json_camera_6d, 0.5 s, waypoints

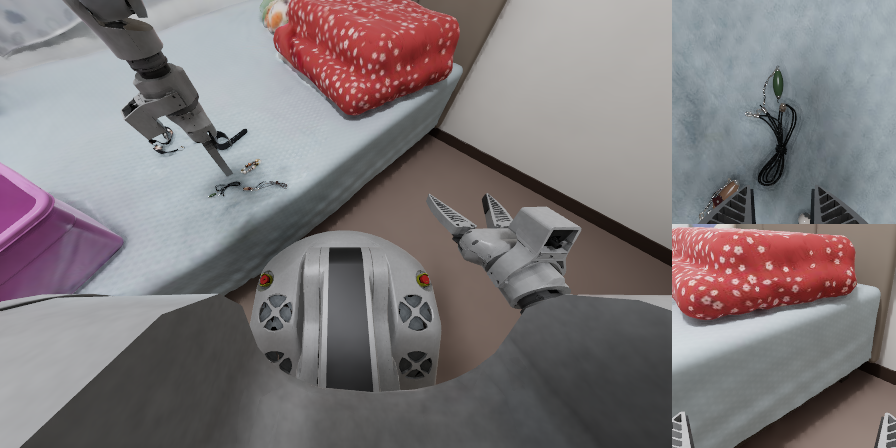R 283 -57 436, 0 -68 74, 100 -1 -1, 119. L -328 -168 552, 1 46 89, -62 -69 36, 36. Base. Head 0 62. Camera 482, 0 -46 -89
{"right": {"position": [0.283, -0.057, 0.436], "rotation": [-0.012, -0.738, -0.675, 1.000, -0.008, -0.008], "gripper": 0.119}, "left": {"position": [-0.328, -0.168, 0.552], "rotation": [-0.785, 0.553, -0.281, -0.620, -0.695, 0.365], "gripper": 0.036}, "base": [0.000, 0.000, 0.000], "head": [0.000, 1.087]}

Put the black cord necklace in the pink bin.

{"right": {"position": [0.283, -0.057, 0.436], "rotation": [-0.012, -0.738, -0.675, 1.000, -0.009, -0.008], "gripper": 0.119}, "left": {"position": [-0.342, -0.152, 0.558], "rotation": [-0.794, 0.539, -0.280, -0.608, -0.706, 0.363], "gripper": 0.036}, "base": [0.000, 0.000, -0.001], "head": [0.000, 1.086]}
